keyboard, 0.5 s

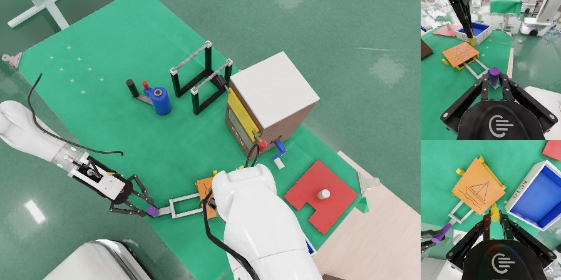R 48 811 70, 0 100 0, 87 0 -49, 22. L -165 825 84, 74 50 -45, -52 1 -86, 24. Camera 895, 0 94 34, 100 0 0

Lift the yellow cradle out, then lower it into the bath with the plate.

R> x22 L> a30 r2 s7 x24
